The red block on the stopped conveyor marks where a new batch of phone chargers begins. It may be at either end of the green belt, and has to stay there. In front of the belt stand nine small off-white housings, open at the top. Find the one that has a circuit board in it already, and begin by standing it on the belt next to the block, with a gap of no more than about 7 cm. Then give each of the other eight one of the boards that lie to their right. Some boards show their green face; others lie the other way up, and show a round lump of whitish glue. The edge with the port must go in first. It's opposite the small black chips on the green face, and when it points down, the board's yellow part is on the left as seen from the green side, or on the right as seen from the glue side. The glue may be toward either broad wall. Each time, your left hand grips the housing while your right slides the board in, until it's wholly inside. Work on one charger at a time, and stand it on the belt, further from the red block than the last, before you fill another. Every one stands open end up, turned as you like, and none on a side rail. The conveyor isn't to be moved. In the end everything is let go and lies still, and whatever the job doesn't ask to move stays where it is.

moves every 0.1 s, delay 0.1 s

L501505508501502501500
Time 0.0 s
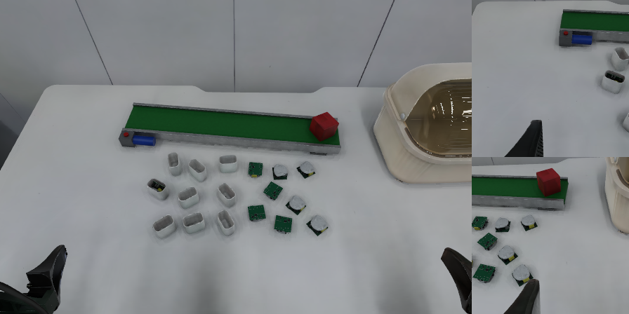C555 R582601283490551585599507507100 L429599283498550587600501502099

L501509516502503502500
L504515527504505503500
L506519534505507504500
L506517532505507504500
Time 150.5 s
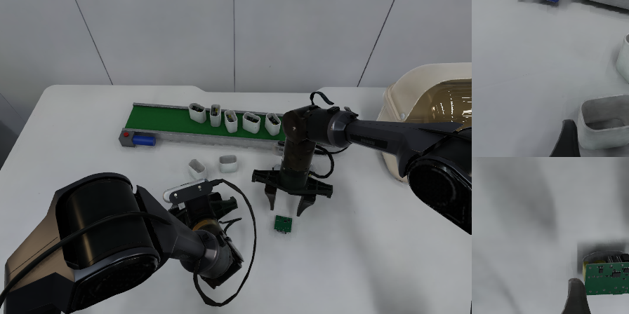C555 R527658325494596473597499475052 L473656332465553577592504539061

R499530493501496499500 L495527517501497498500
R500529493501497499500 L498522515501498497500
R501525495 L500516512
R502517497 L502509508
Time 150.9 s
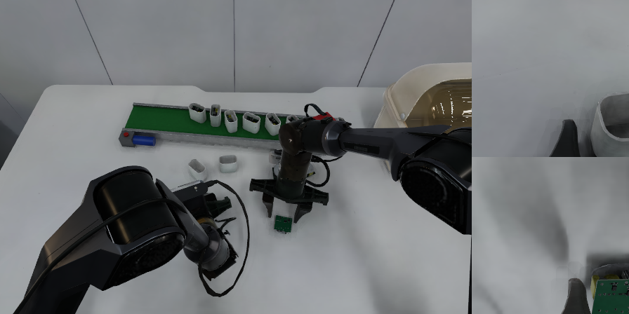C555 R526664323495597475597499478052 L470664336463554576591504541061

R502513498 L503504506
R502510498 L504501504
R502509498 L504499503
R503508497499499499493 L504499503501500499493
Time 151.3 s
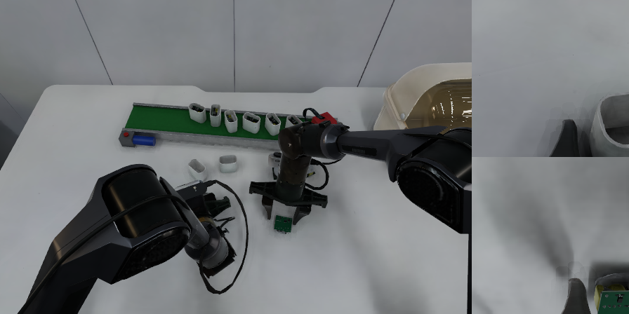C555 R526666323494597475598500478052 L469666337463554576591504541061

R503508497499499499493 L504499502501500499493
R503508498499499499495 L504499502
R503508498 L504498502
R503508498 L503498502
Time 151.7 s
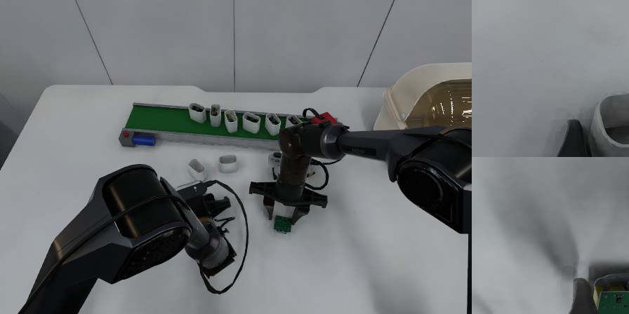C555 R526666323495597475598500478046 L469666337463554576591504541056

R503508498 L503498503
R503508498499499499460 L503498502501500499460
R502507498499499499460 L504498502501500499460
R502504499500500499463 L503498502501500499460
R502504499500500499463 L503498502501500499460
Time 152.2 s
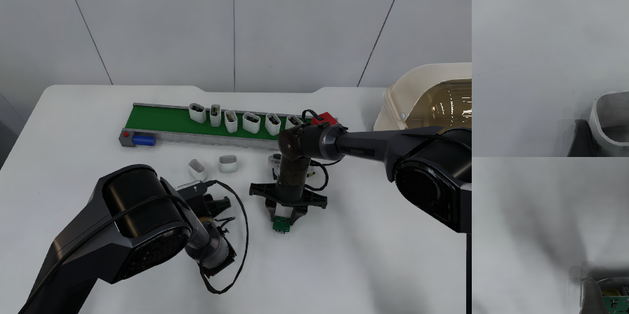C555 R526667323495597475598500479037 L470666337464554576591504541047

R502504499500500499463 L503499502501500499460
R501495499 L503489502
R501485499 L503480502
R503469500503499500490 L503462502
R504454501506497500490 L502448501
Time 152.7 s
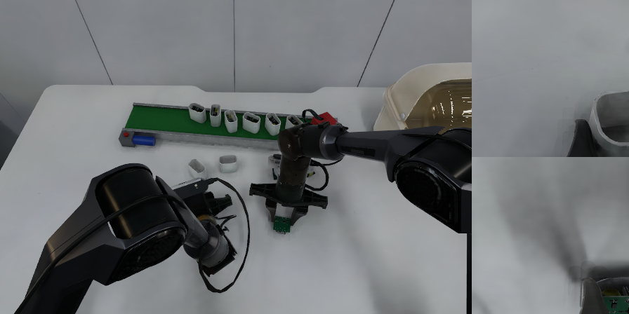C555 R527666323495596474598499479037 L471663338465554577592503540047

R507454504513495501490 L507458503496505499490
R510462504518493500490 L513473505490511498490
R511471504521492500490 L519490506487516497490
R509474506522491502490 L521498506487518496490
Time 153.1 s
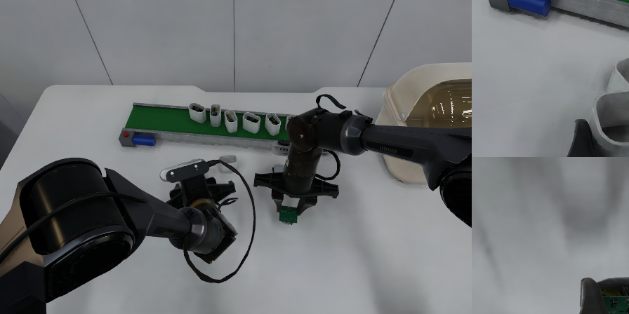C555 R529652323495599486599503486037 L474651340471559576594503533047

R507475507523490503490 L524500505488520496490
R506475506523490504490 L526499505490521495490
R505475506523489504490 L526497504491523496490
R503475507523489505490 L526495503492523496490
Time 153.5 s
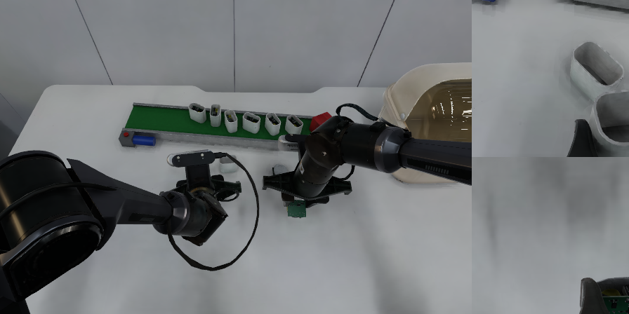C555 R531645323492599509600508499037 L480653341490570570599501513047

R501475508523489506490 L526492500493523496490
R500475509523489506490 L525491499494524496490
R498474510522488507490 L525488498495524496490
R497473510522488507490 L524486497496524496490
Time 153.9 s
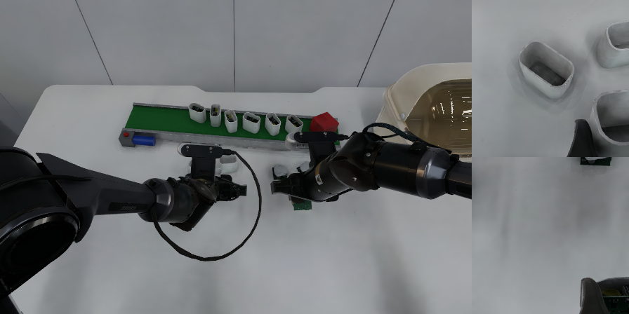C555 R533638325484594530598512513037 L487652341510577563599497488047

R495472509522487508490 L523484495498524495490
R494472509522487508490 L523481495499525495490
R492471508522486508490 L522480493499525495490
R491470508522486508490 L520480491499525495490
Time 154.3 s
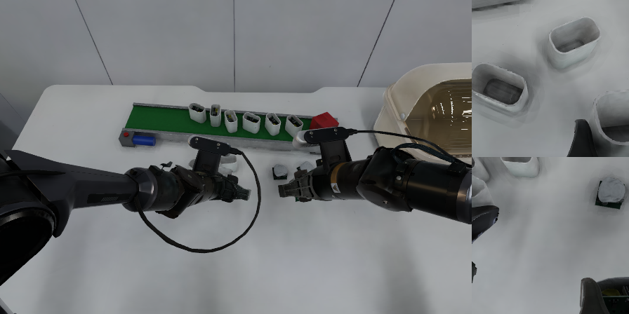C555 R531631327471584547594516530037 L493650339529579554592492463047

R490469506522486508490 L518478490501525495490
R489469504521486509490 L517476490502525495490
R488469501520486509490 L516474488503525495490
R486468499519485509490 L515473487503524494490
